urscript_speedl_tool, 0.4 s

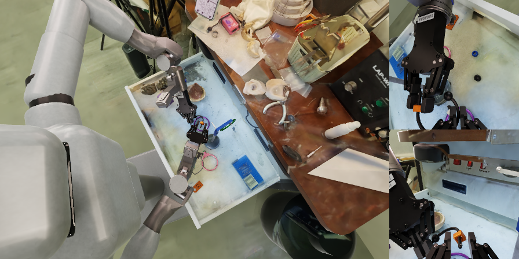R 29 801 224, 33 12 94, 94 5 -34, 24. L -18 824 248, 26 62 -74, -87 49 10, 5. Camera 924, 0 97 25, 100 0 0

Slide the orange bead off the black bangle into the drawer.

speedl(in_tool([0.000, 0.000, 0.000, 0.00, 0.00, 0.00]), a=5) # right
rq_move(255) # right
speedl(in_tool([0.000, 0.000, 0.000, 0.00, 0.00, 0.00]), a=5) # left
rq_move(255) # left
